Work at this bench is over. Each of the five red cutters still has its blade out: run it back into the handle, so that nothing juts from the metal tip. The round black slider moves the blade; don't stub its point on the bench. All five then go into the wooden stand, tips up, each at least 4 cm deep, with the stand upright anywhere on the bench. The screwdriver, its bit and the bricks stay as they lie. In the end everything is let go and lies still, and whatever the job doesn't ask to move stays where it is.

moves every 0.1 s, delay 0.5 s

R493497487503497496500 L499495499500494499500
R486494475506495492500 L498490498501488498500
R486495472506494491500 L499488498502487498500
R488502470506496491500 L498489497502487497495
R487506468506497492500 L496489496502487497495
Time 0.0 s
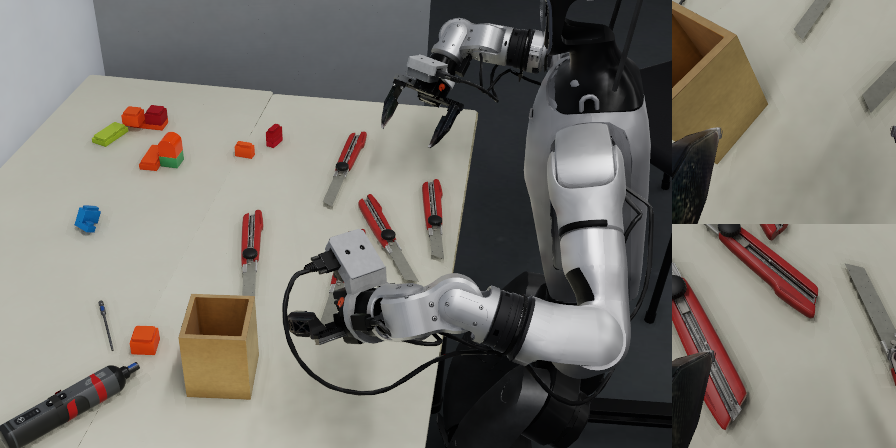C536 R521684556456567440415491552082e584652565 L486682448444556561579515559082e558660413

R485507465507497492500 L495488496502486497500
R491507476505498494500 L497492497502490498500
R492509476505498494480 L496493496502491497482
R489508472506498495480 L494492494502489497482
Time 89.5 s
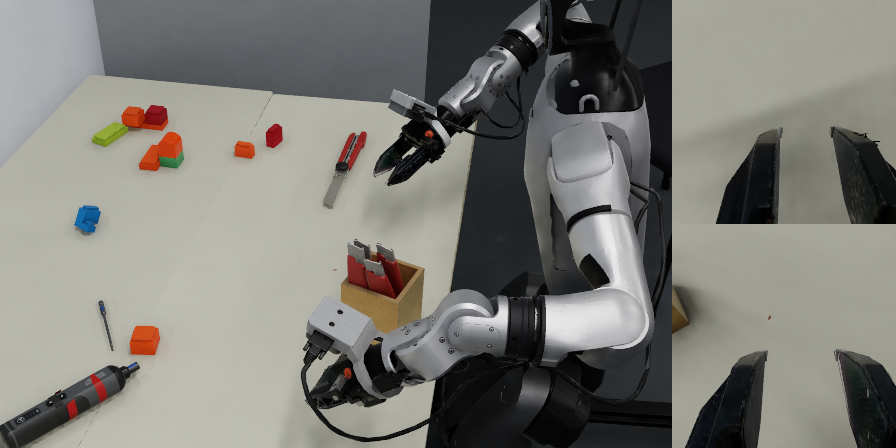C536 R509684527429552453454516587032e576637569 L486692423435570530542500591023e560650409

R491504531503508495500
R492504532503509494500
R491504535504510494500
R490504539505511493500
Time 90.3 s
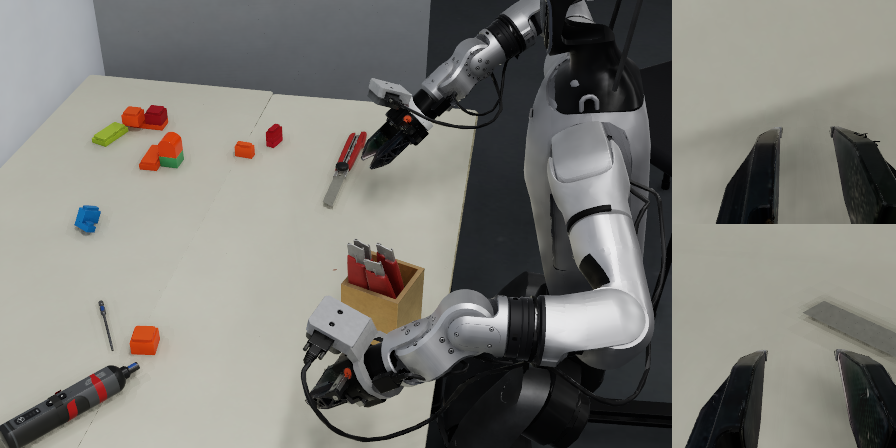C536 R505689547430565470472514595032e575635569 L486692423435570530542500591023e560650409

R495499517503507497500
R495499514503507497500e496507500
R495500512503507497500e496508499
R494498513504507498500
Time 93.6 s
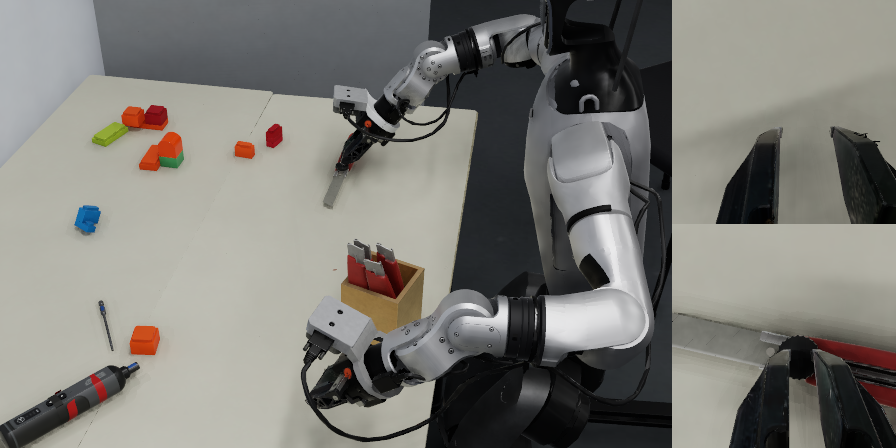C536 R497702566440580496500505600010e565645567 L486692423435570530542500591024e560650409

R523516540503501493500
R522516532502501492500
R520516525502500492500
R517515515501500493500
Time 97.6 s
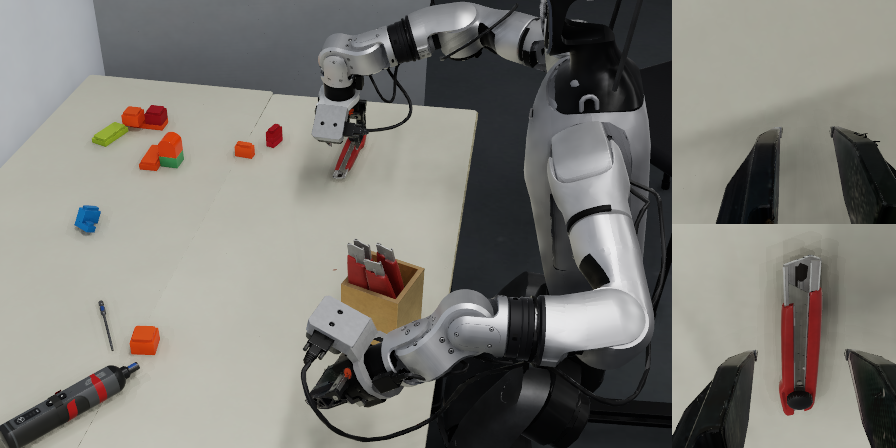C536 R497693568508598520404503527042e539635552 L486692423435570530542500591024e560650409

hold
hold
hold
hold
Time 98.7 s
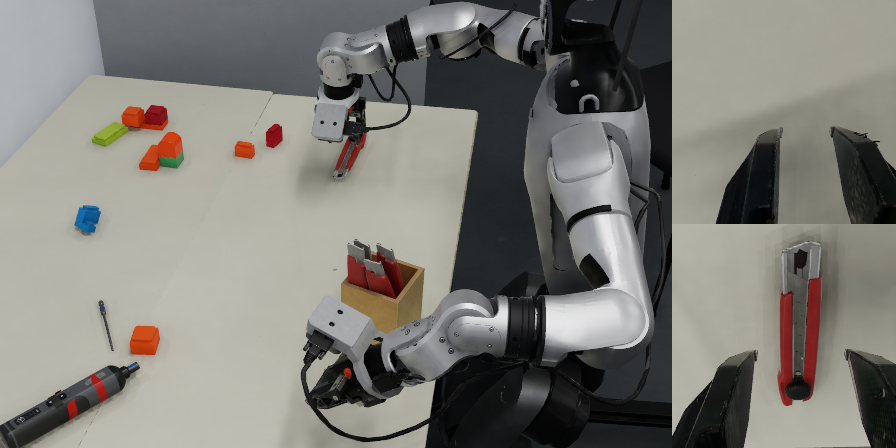C536 R497694569509597523404502526042e538637551 L486692423435570530542500591024e560650409

R500506502500501501473
R501504501500501500477
R501502500499500500485
R502502500499500500485
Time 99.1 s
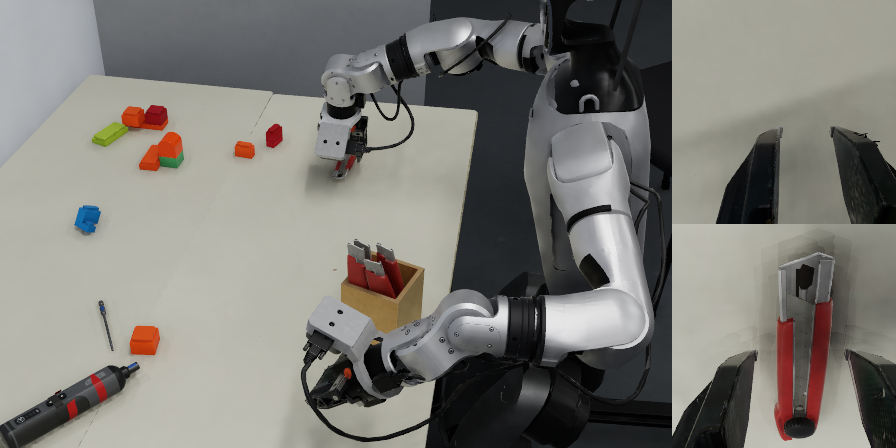C536 R497704571506597524403500526039e538641550 L486692423435570530542500591024e560650409

R502502500499500500485
R502502500
R501495500
R501488500
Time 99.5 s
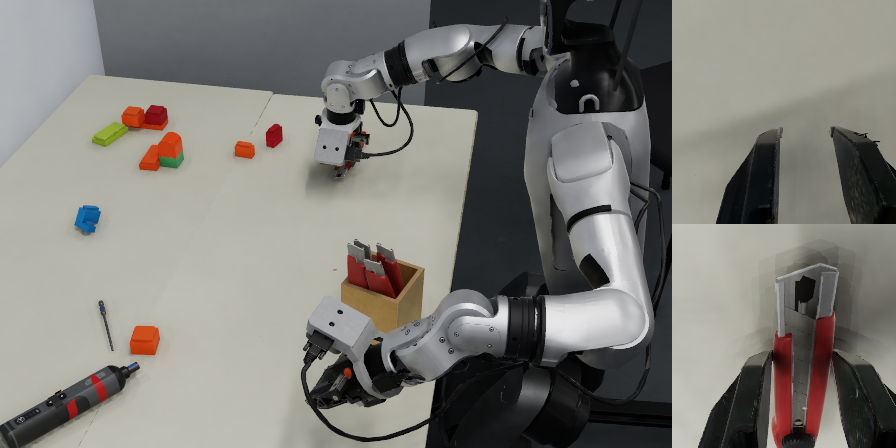C536 R497705572506597524403499526026e538643549 L486692423435570530542500591024e560650409

R500475493493502502490
R499466486487504505490
R498462470482505507490
R496463458479505508490
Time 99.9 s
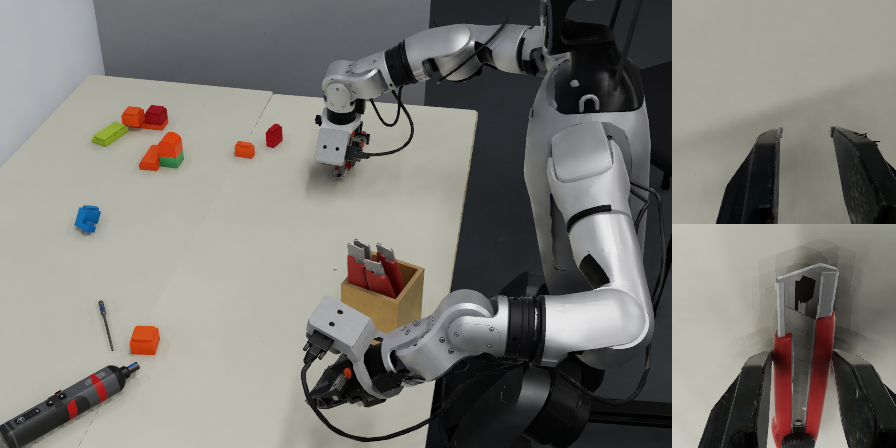C536 R497705572505597524403499526026e538642551 L486692423435570530542500591024e560650409

R496462448478504509490
R496462443478504509490
R496462438479503509490
R495463437479503509490
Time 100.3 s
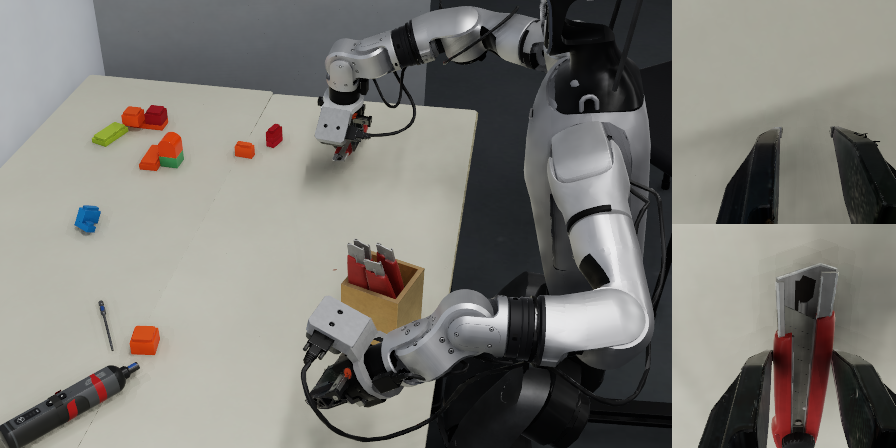C536 R497695570501599515405497531026e541636555 L486692423435570530542500591024e560650409

R496468444481502508490
R496472451483502507490
R496474456485502507490e499503499
R497481470490501506490e499504500
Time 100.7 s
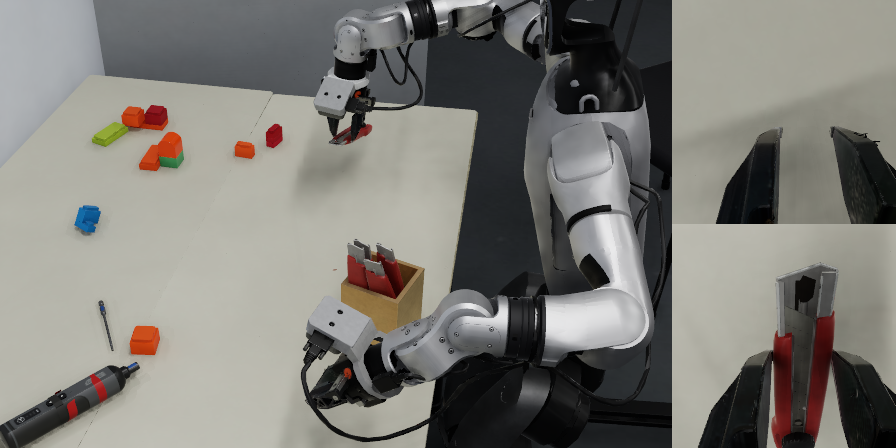C536 R497682553492599491408496538026e545629559 L486692423435570530542500591024e560650409

R497482469490501506490
R496479465488501507490
R497478459485501507490
R498478456484500507490
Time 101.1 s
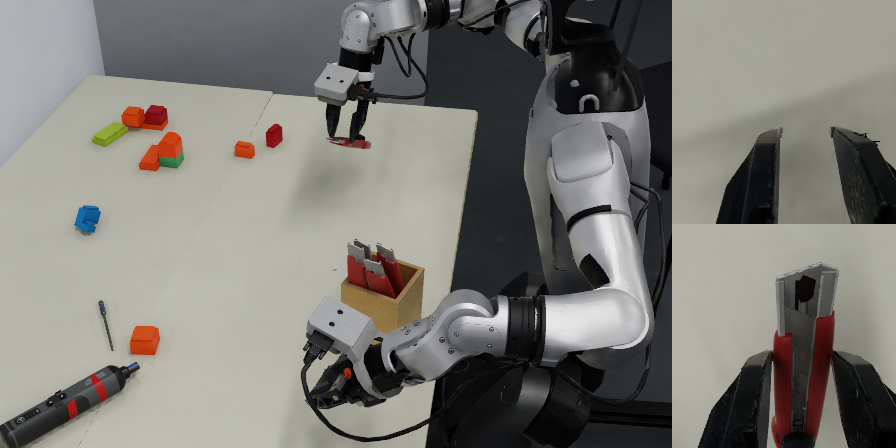C536 R495674537483595473410497543026e546627559 L486692423435570530542500591024e560650409

R497478456484501508490
R498479461485501507490
R498479462484501508490
R497478460482500509490
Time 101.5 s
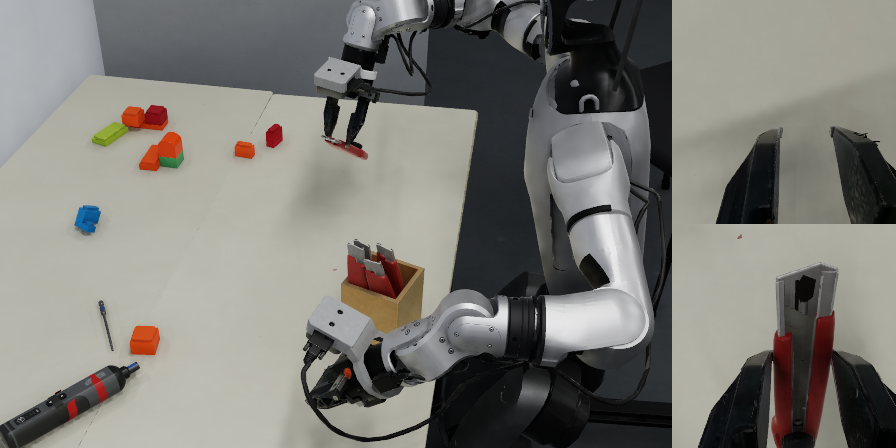C536 R494669526477590463411496546026e545629558 L486692423435570530542500591024e560650409

R499481468485500508490
R498481472486500508490
R498483474486500508490
R499484473485499507490
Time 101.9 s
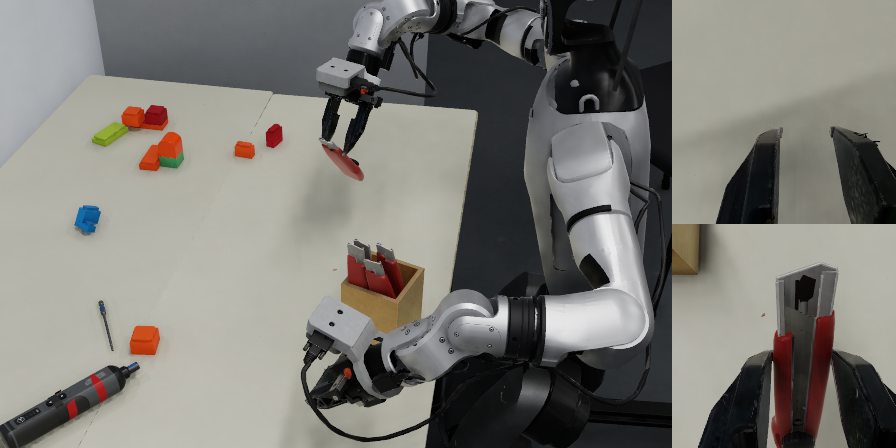C536 R493665513469580449413497549026e543633556 L486692423435570530542500591024e560650409

R499483478486500508490
R499484481487500508490
R500486484488499507490
R500486486489499507490
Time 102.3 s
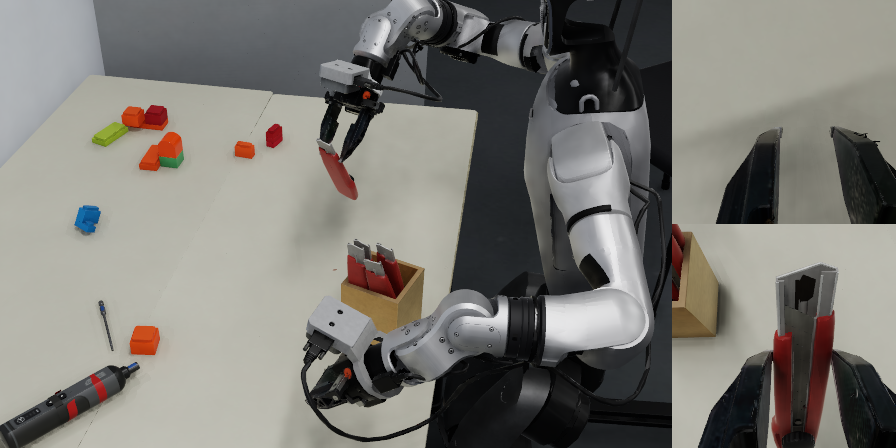C536 R492662503463569437413499550026e541639555 L486692423435570530542500591024e560650409

R500488489492499506490
R500488489490499506490
R500488489488499506490
R500487488486499507490
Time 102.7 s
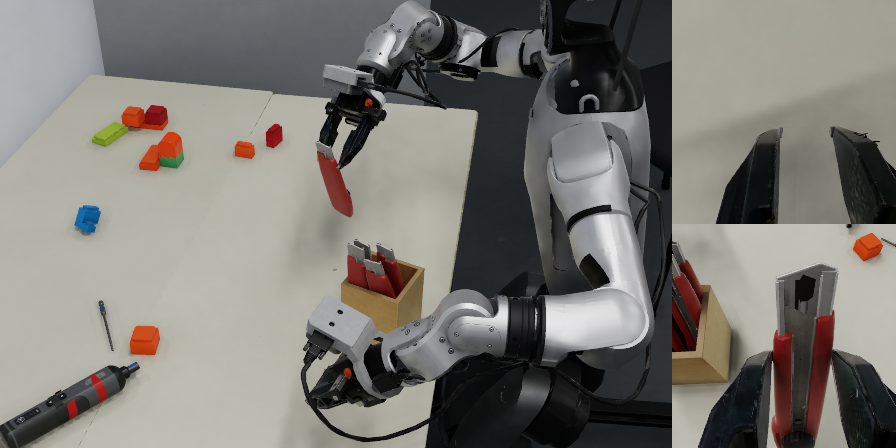C536 R491660496458556429414501551026e541645553 L486692423435570530542500591024e560650409

R500486490489499507490
R500487494494499506490
R500489497497500505490
R501492498498499504490e500505497
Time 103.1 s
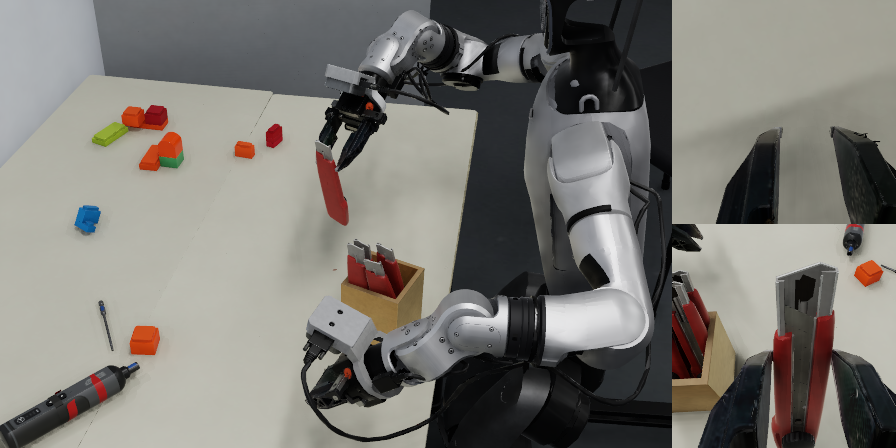C536 R491659493456547423414504551026e543649553 L486692423435570530542500591024e560650409

R501492498498499503490
R501492499499499503490
R501495499
R501497499
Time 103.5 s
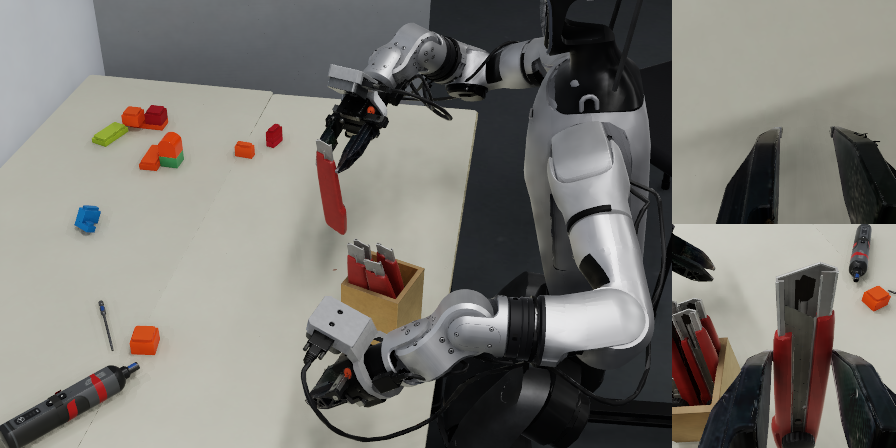C536 R491658491455540421414505551026e544652552 L486692423435570530542500591024e560650409

R500498499
hold
hold
hold
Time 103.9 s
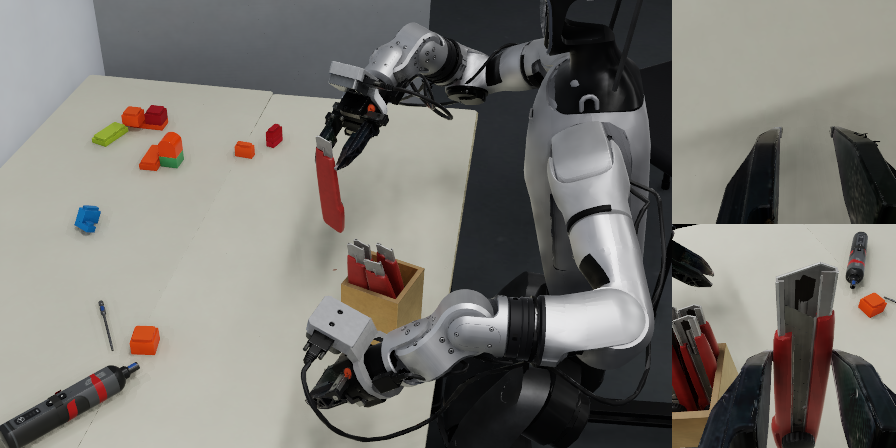C536 R491657491454539420414503551026e544653552 L486692423435570530542500591024e560650409

hold
R510495490502500499490
R519491479504500498490
R528488471505499496490
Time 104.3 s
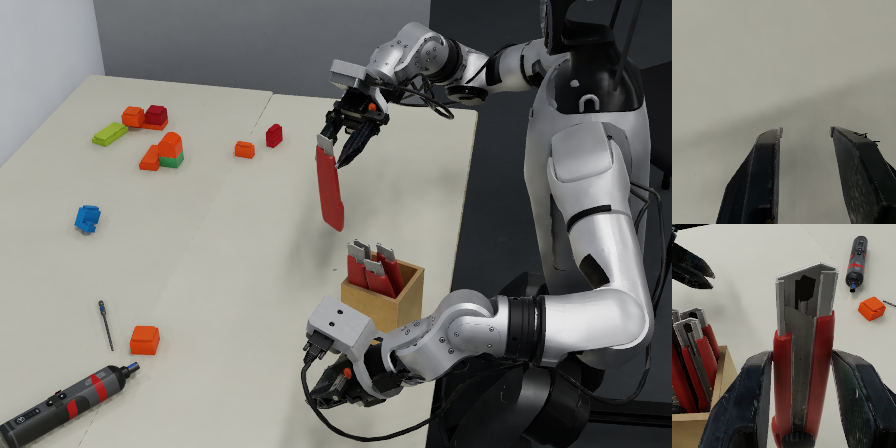C536 R491656491454538420414503551026e543653551 L486692423435570530542500591024e560650409

R522494481504499496490
R521496482505499496490
R521494479506500497490
R528491470505497496490e484479485
R518498470505498496490e487478489
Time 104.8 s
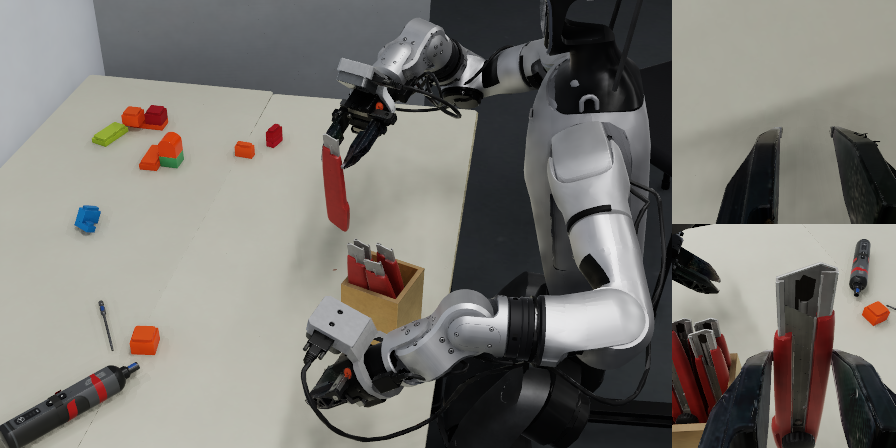C536 R496652483454541421414501551026e539652546 L486692423435570530542500591024e560650409

R510505464504499495490
R503516467502499494490
R496523480503501495490
R492531495504502496490
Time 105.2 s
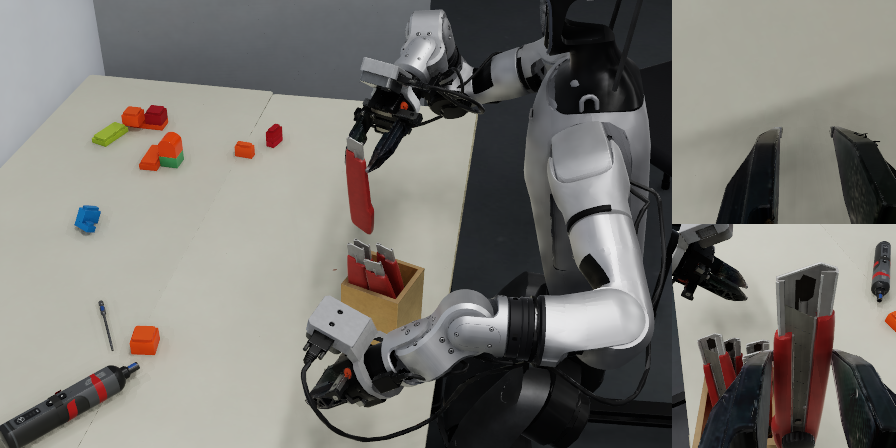C536 R502648476455544423414499550026e534650539 L486692423435570530542500591024e560650409

R493535502504502497490
R495525504503502498490
R497521504
R499520504
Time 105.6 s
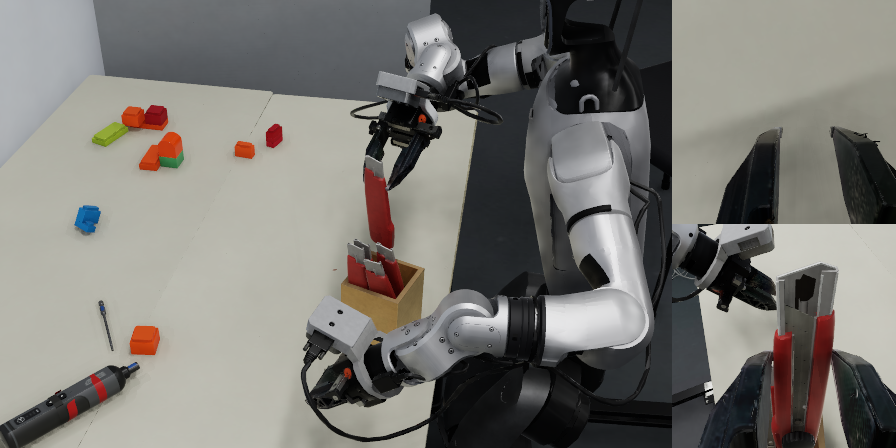C536 R505650465459549423412502548026e531647534 L486692423435570530542500591024e560650409

R499523505502500499490
R500514502
R500512501
R500513502500500500490
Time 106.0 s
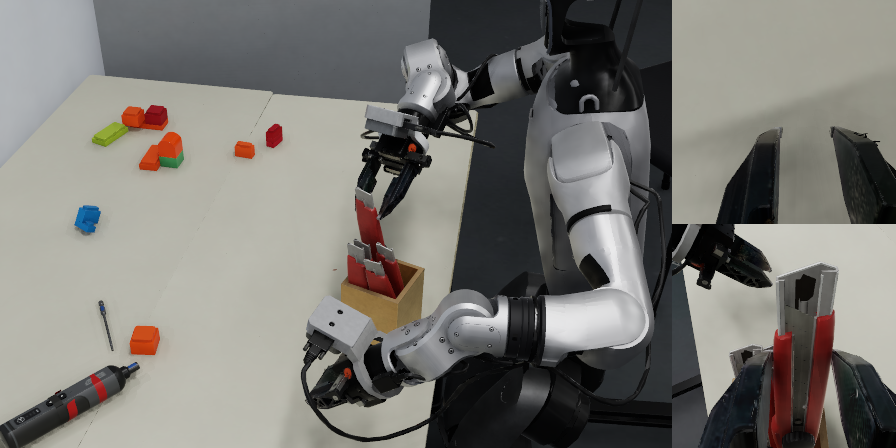C536 R503660466458552425414503550026e534652534 L486692423435570530542500591024e560650409

R500514502
R500512501
R500511501
R500511502500500500490
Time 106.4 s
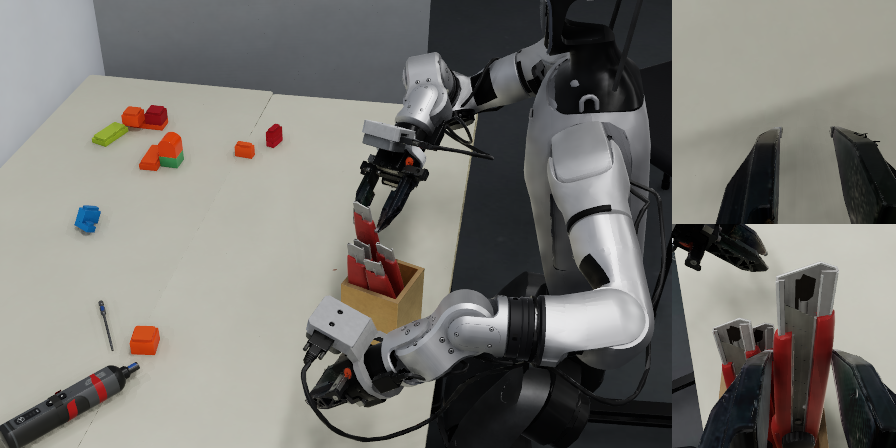C536 R503665467459553426413504550026e535655536 L486692423435570530542500591024e560650409

R501511502
R501510502
R501510502
R501510502503501498490
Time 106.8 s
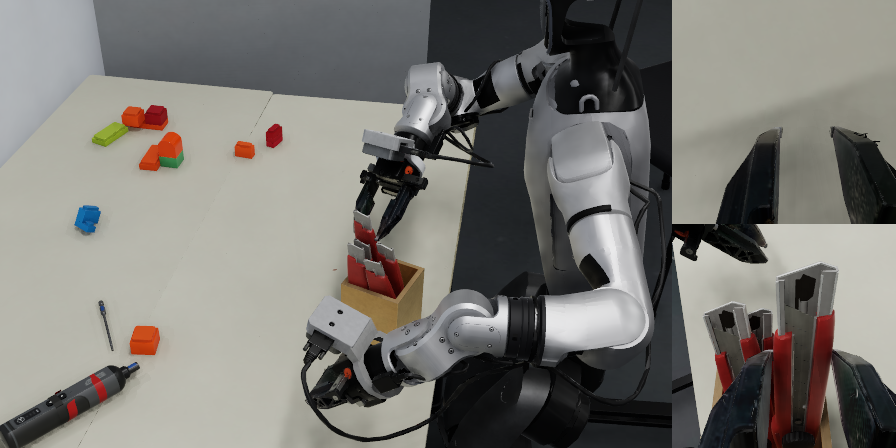C536 R503668468459552425413504550026e537657537 L486692423435570530542500591024e560650409

R501509502503501498490
R501510502503501498490
R502510503503500498490
R502509503502500498490
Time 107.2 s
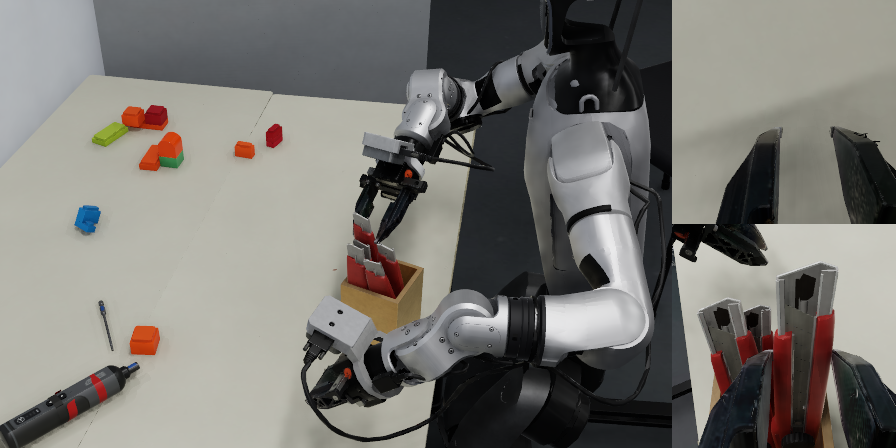C536 R503669467459549423413504549026e538658538 L486692423435570530542500591024e560650409

R502509502502500498490
R502509502503500498490
R502509502503500498490
R502509502503500498490
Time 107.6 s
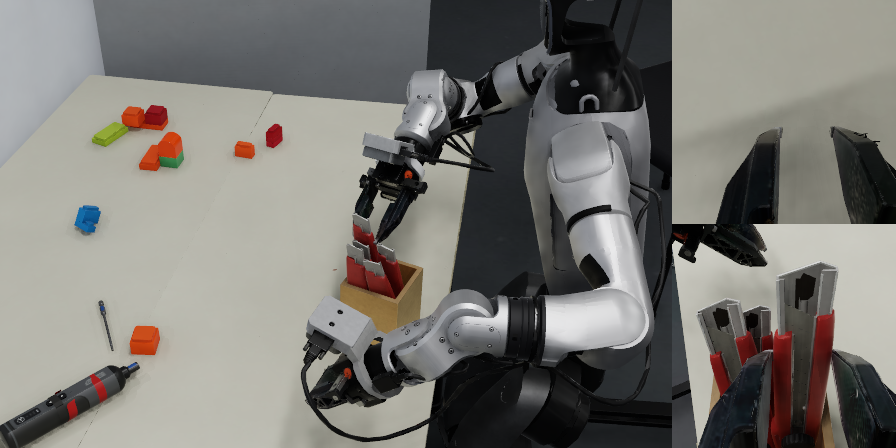C536 R503669467458549424413504550026e538658538 L486692423435570530542500591024e560650409

R501504501501500499490
R500499500500500500490
R500499500500500500514
R500499500500500500512
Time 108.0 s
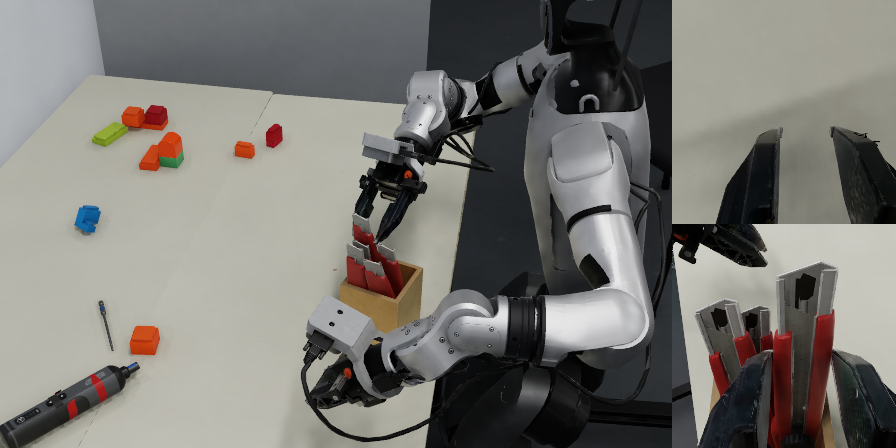C536 R502669467458549423414505550026e538658538 L486692423435570530542500591024e560650409

R500499500500500500508
R500497499
R502488503
R505478509
R513476519
R519480527
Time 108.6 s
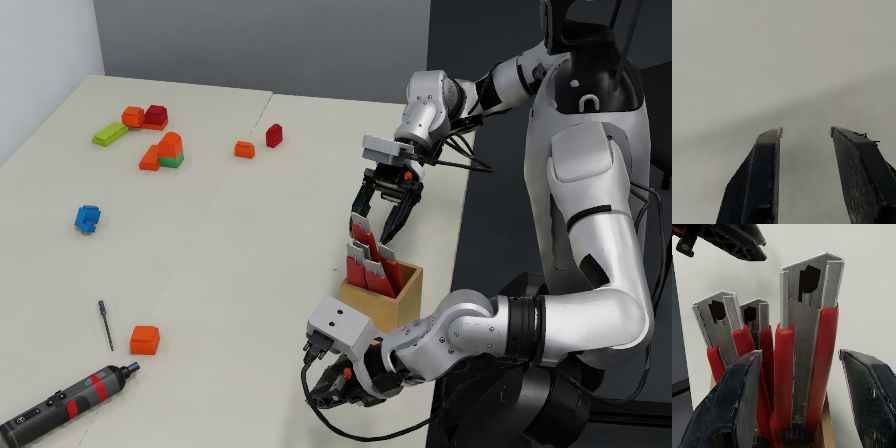C536 R503670468458550424414504550036e538658538 L486692423435570530542500591024e560650409

R518486524
R508486519498497499526
R497487517498498499526
R491488517498499499514
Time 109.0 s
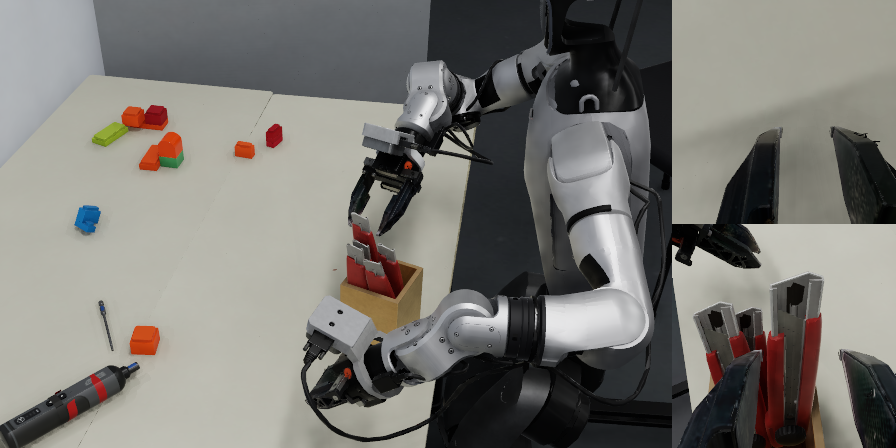C536 R503664471457550425414503551036e538657540 L486692423435570530542500591024e560650409

R493492510
R491495508500500500521
R491496507501500500521
R489496509501501501511
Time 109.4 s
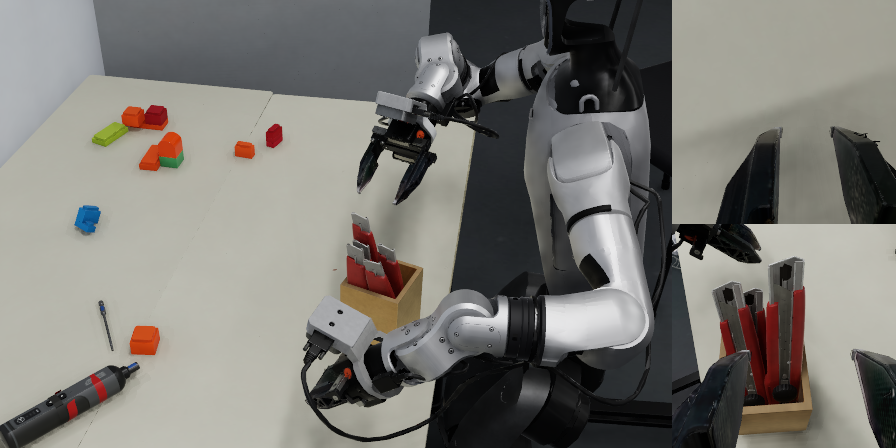C536 R506659480458549424414504550060e540654546 L486692423435570530542500591024e560650409

R490497508
R491497507
R491496506
R491496506
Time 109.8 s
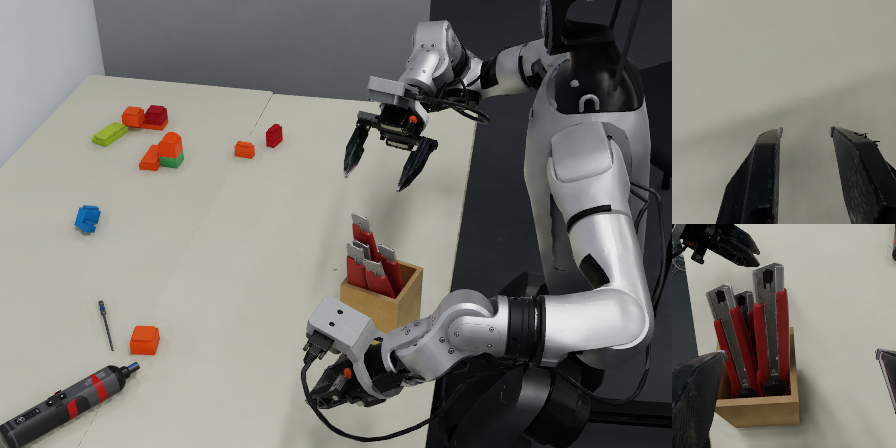C536 R503657483459549423413506549081e540652548 L486692423435570530542500591024e560650409

R491496506e500491505
R493497505e500492504
R497499502
hold
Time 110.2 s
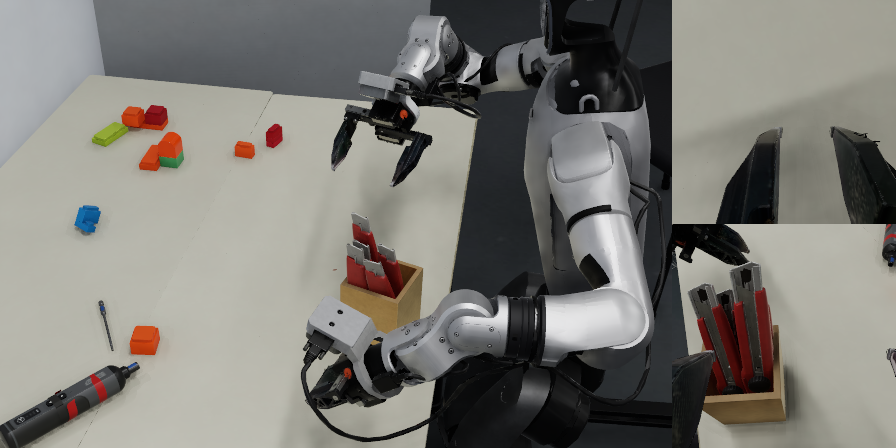C536 R501657485459549423413505549081e541651550 L486692423435570530542500591024e560650409

hold
hold
hold
hold
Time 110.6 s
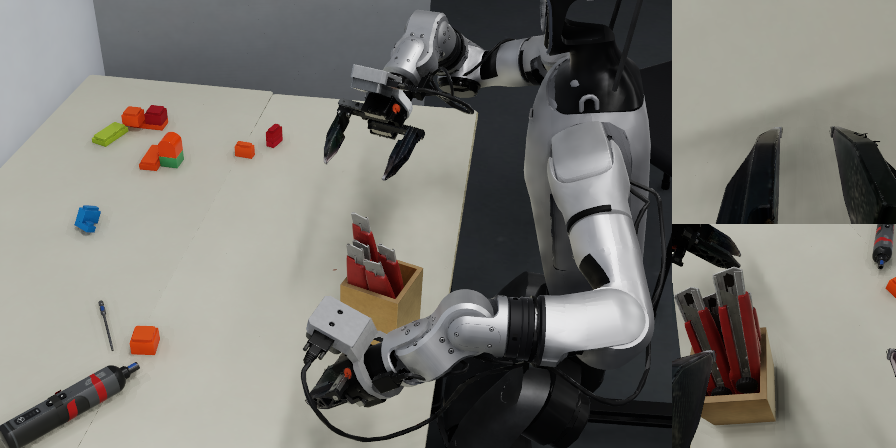C536 R499656486459549423413505550081e541649551 L486692423435570530542500591024e560650409

hold
hold
hold
hold
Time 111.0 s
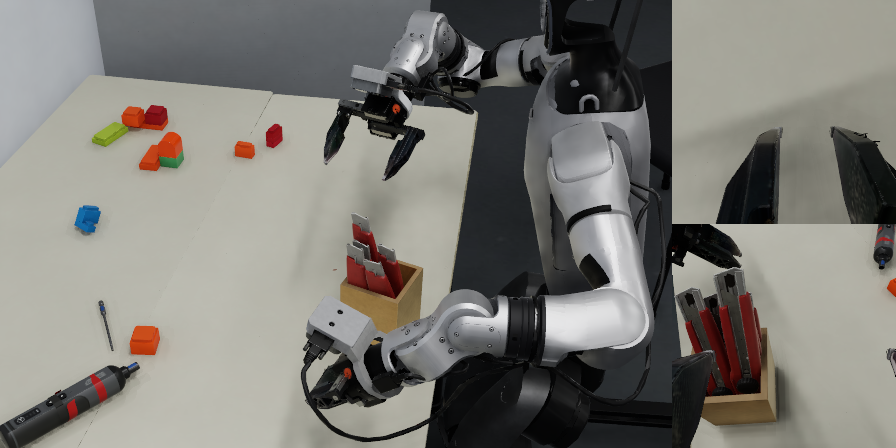C536 R499656486459549423413505550081e541649551 L486692423435570530542500591024e560650409

hold
hold
hold
hold
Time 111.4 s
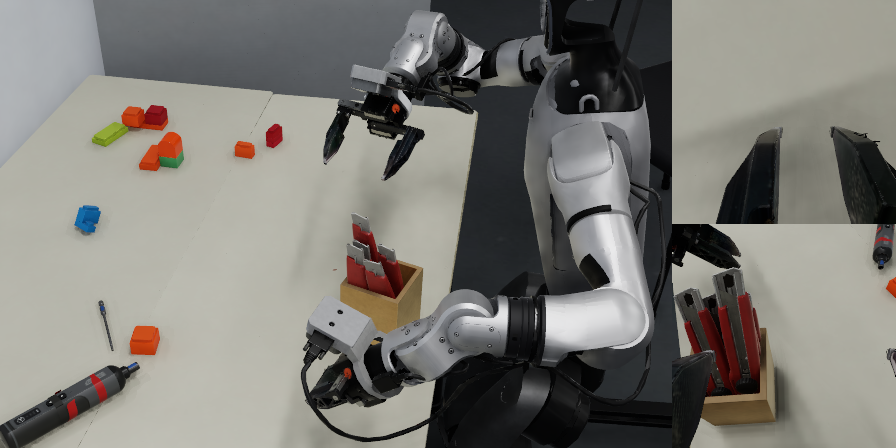C536 R499656486458549423414505550081e541649551 L486692423435570530542500591024e560650409

hold
hold
hold
hold
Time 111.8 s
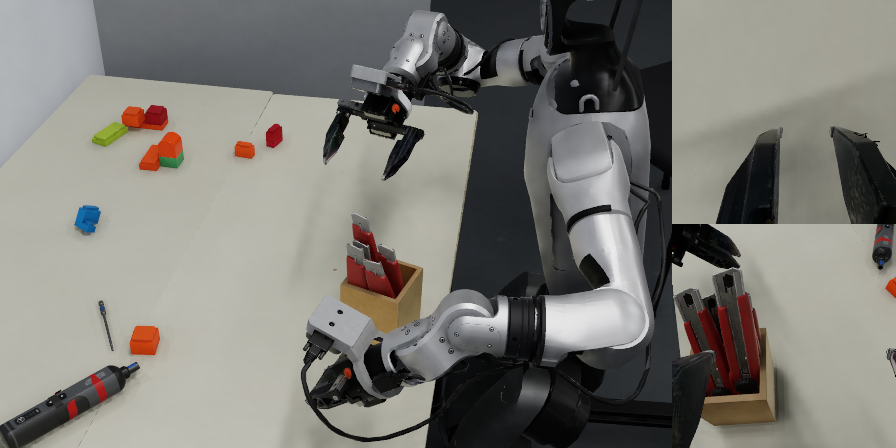C536 R499656486458549423414505550081e541649551 L486692423435570530542500591024e560650409

done
